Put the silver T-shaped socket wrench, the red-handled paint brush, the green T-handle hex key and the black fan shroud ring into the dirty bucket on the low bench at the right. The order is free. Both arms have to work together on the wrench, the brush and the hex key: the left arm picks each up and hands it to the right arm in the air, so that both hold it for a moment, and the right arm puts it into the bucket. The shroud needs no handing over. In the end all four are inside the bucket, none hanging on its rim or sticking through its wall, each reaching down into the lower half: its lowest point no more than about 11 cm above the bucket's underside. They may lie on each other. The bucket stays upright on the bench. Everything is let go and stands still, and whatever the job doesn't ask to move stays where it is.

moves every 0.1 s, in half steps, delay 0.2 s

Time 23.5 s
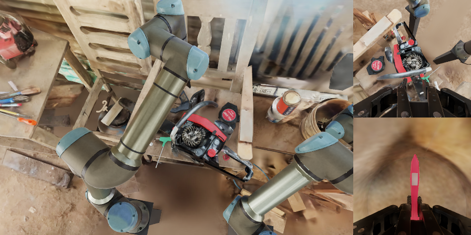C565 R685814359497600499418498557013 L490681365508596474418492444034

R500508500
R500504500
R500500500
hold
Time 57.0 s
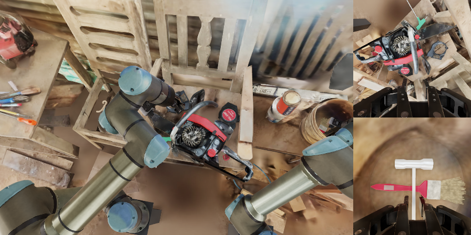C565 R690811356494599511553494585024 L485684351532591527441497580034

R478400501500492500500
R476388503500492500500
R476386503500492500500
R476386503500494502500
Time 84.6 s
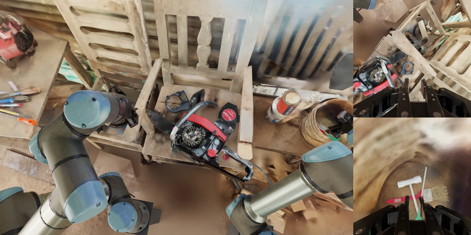C565 R682787356483596523569494572021 L445659336501588548453458578028

R468392474503500503500
R468394474
R467394472
R465394473500498502500
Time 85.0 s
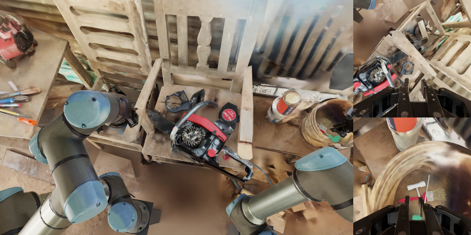C565 R676767351482595524569495572021 L445659336501588548453458578028

R478432482
R492470493
hold
hold
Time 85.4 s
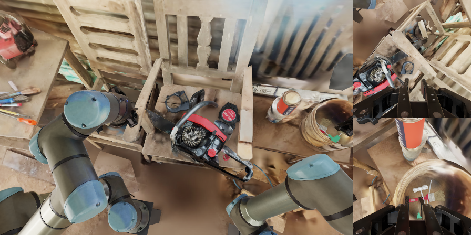C565 R672754347481595524568495573021 L445659336501588548453458578028

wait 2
R494498510
R473490535498494500500
R437478569496486499500
R397468602492478500500
R357456625491474498500
R318446642489468498500
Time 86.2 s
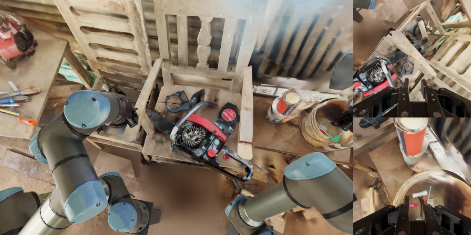C565 R663750358480596521563496578021 L445659336501588548453458578028

R280438644489464494500
R244432638487460495500
R213428620488458492500
R309454570493472495500
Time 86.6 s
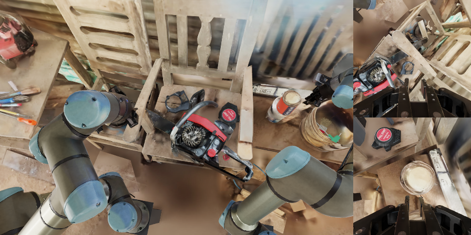C565 R625739384479597510544501590021 L445659336501588548453458578028

R299454552492472493500
R263446540492470492500
R288452534494472491500
R293454510494474491500
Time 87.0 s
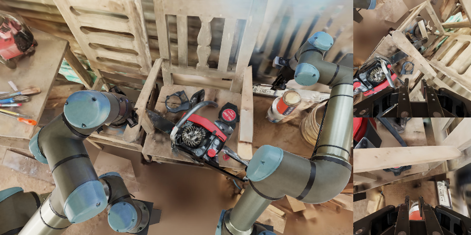C565 R582728397482598500525504597021 L445659336501588548453458578028

R271450491494470491500
R296456493496474493500
R316460475498476492500
R313458459498476490500
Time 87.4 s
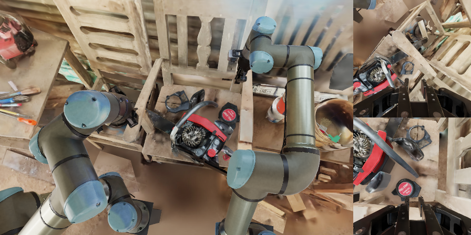C565 R541719397487599495507506600021 L445659336501588548453458578028

R262448439498468490500
R311460439498474492500
R361470446499482494500
R417482465499490494500
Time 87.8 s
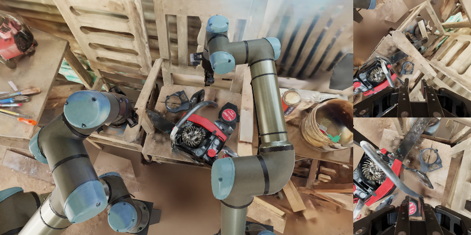C565 R507711388493599492491507599021 L445659336501588548453458578028

R466494483
R493500497
hold
hold
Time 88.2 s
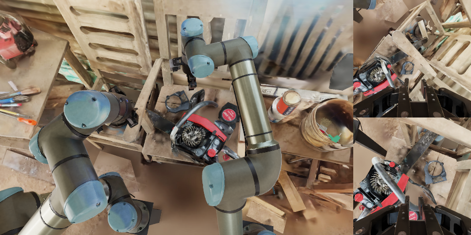C565 R496709384496600492487508599021 L445659336501588548453458578028

hold
hold
R489534515498496500500
R461618547497490503500
R425730578495480505500
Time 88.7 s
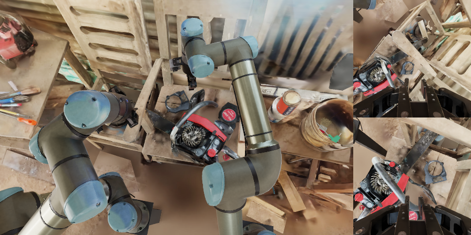C565 R496710384496600491487508599021 L445659336501588548453458578028

R441686556497486503500
R433726547495482503500
R428760534495480503500
R436728524495482503500
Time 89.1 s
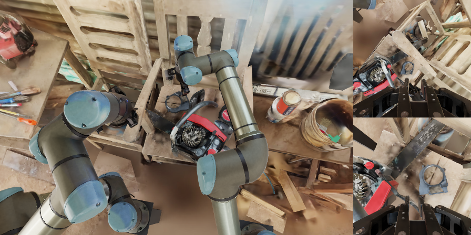C565 R486742395495599489478510597021 L445659336501588548453458578028

R451682502497486503500
R467628497497490503500
R472604496497492503500
R491526496
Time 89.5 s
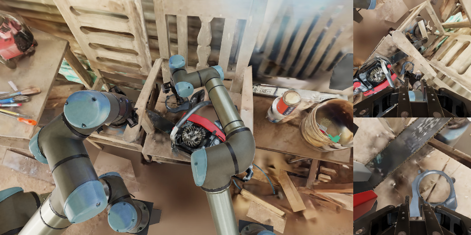C565 R475784398495599485467512593021 L445659336501588548453458578028

hold
hold
hold
hold
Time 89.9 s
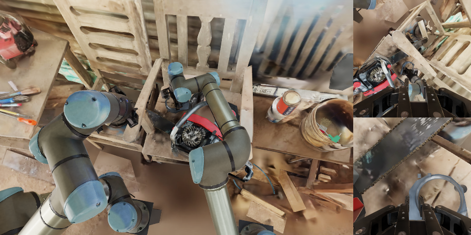C565 R474787398494599484466513593021 L445659336501588548453458578028

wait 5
R500504500500500500526
R498506498500498500526
R498512498500498500525
R500514498500498500512
R502518498
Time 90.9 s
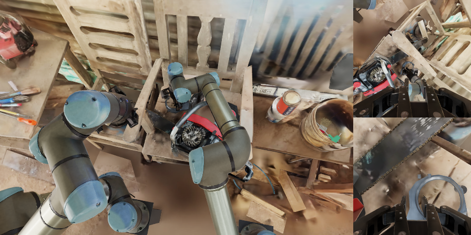C565 R473788398494599485465512593046 L445659336501588548453458578028

R501518496
R500514498
R500512498
R500514498
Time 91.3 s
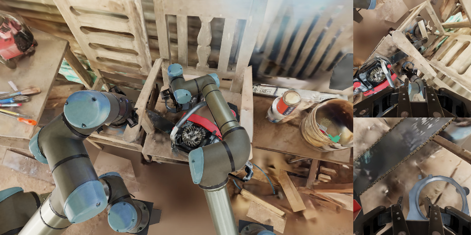C565 R473790397494599485465512593046 L445659336501588548453458578028

R502514500
R502514498
R502512498
R502512498
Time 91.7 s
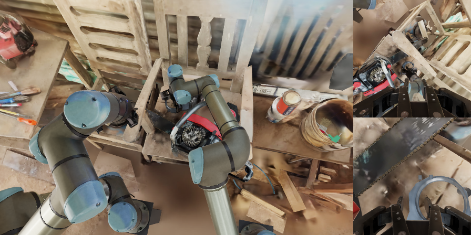C565 R473791397494599485465512593046 L445659336501588548453458578028

R500512500
R500512500
R500510498
R500508500
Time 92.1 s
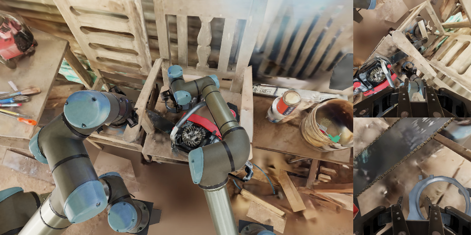C565 R473792397494599485465512593046 L445659336501588548453458578028

R502510498
R502510500
R502512498
R500510500
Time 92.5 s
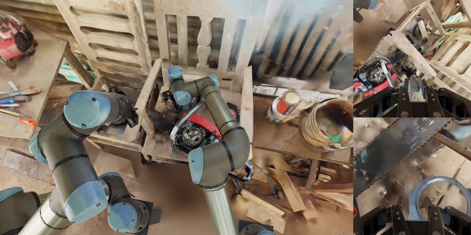C565 R473793397494599485465512593046 L445659336501588548453458578028

R500512498
R500510498
R500508500
R502506500
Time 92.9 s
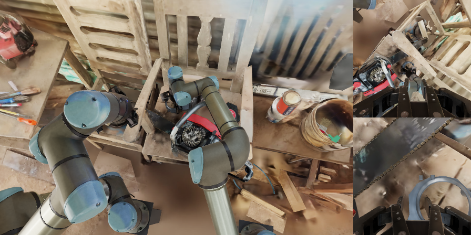C565 R473794397494599485465512593046 L445659336501588548453458578028

R502506500
R502506500
R502506500
R502504500
R502504500
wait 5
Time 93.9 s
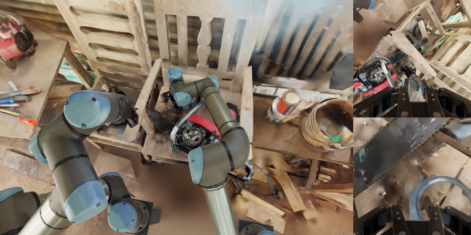C565 R473795397494599484465513593046 L445659336501588548453458578028

hold
R500500500500500500460
R500500500500500500460
R500500500500500500460
R500500500500500500471
R500500500500500500475
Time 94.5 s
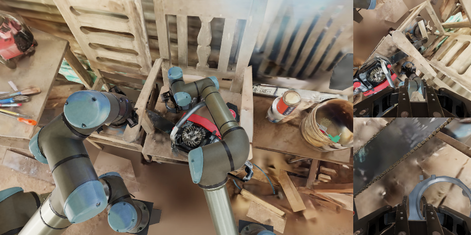C565 R473795397494599484465513593025 L445659336501588548453458578028

R500500500500500500476
R500500500500500500476
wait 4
R498488502
R499476506
R499456513502502502490
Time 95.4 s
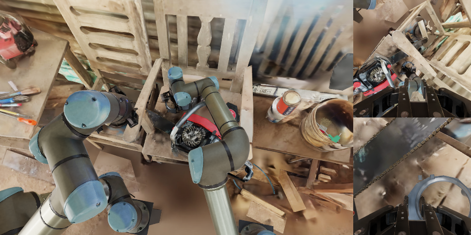C565 R473794397494599484465513593025 L445659336501588548453458578028

R499442515
R502412518505502505490
R505388523508500507490
R513370522510500506490
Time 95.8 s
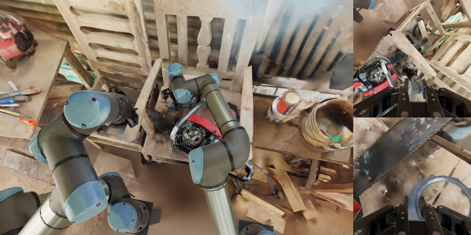C565 R473785399493599485466512593025 L445659336501588548453458578028

R517366521510500506490
R527366512509500504490
R532368507509500504490
R543372499509500504490
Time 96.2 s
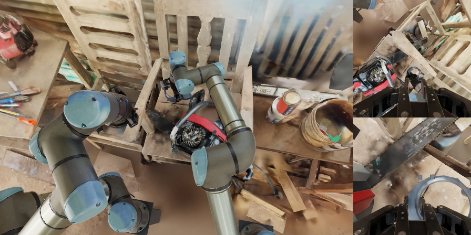C565 R477763403490599491465505594025 L445659336501588548453458578028

R550374493509500504490
R558378485509500504490
R563384478509502502490
R570390472509502502490
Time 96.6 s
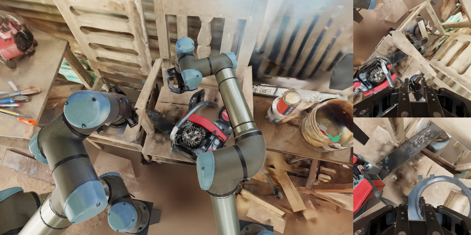C565 R485740402488599496465500594025 L445659336501588548453458578028

R573392468506502501490
R576396463506502501490
R577400461
R581402458506502501490
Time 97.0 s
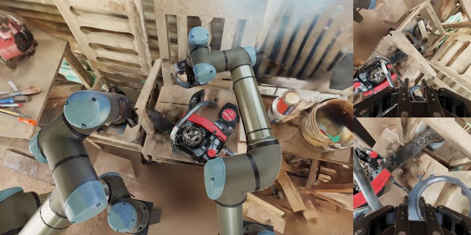C565 R498721397487599500467495594025 L445659336501588548453458578028

R582406455506502499490
R584406453506504499490
R583408451
R552440468
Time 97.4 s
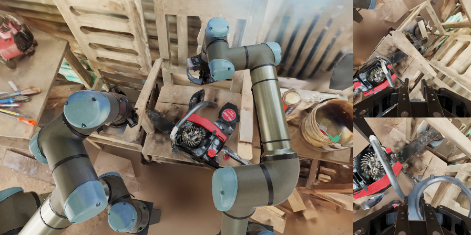C565 R513704389487599504468492594025 L445659336501588548453458578028

R521472485
R498496498
hold
R498496498
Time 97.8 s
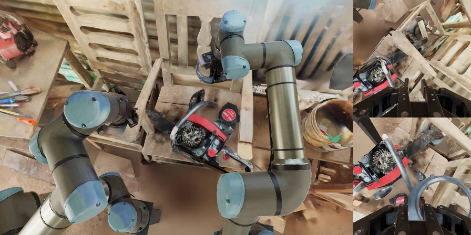C565 R520697385487599504469492595025 L445659336501588548453458578028

R500496498
R500496498
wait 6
R516504507500504500490
R562520519500512500490
R630542533498522498490
R699564538494534499490
R757578532492542500490
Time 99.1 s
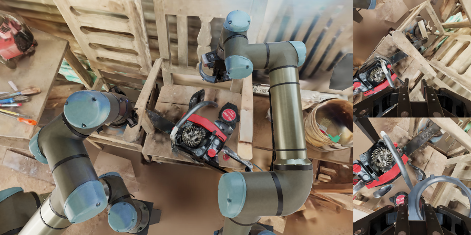C565 R530700388488599505475492597025 L445659336501588548453458578028

R802596514490550500490
R703568503494534499490
R717572481494536499490
R752584453492544502490
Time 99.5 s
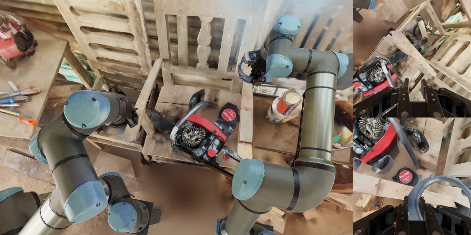C565 R578714391489599503502497600025 L445659336501588548453458578028

R725574453492538502490
R711574434493538504490
R723582406493542504490
R698570414493536504490
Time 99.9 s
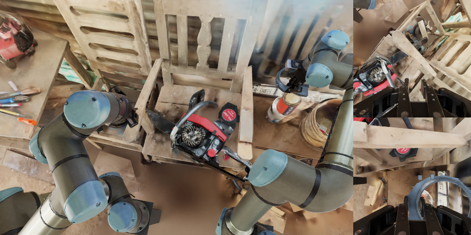C565 R613726384489599502523501597024 L445659336501588548453458578028

R668566406495532503490
R663566393495532503490
R696580357493542504490
R638560384495532503490
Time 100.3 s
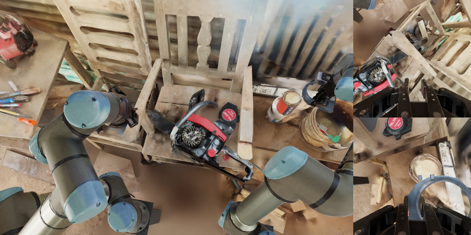C565 R651739365487599501547505588024 L445659336501588548453458578028

R582540425497520503490
R534520466498508500490
R509506494
R500504500
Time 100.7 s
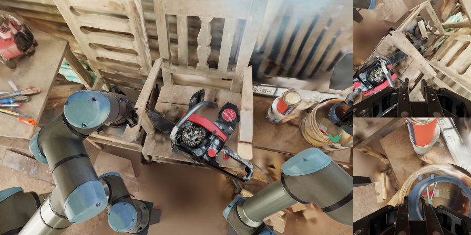C565 R670747349486599501560508580024 L445659336501588548453458578028

hold
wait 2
R511534504
R532616514494496501490
R548716522488490501490
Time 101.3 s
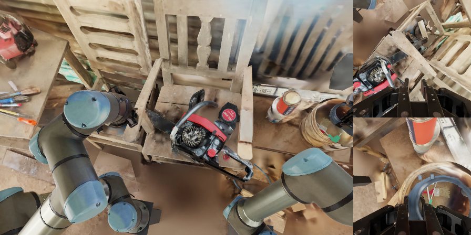C565 R671751350486599501559508580024 L445659336501588548453458578028

R547782518482486502490
R530776506484486501490
R514700497488490503490
R501596496494496501490
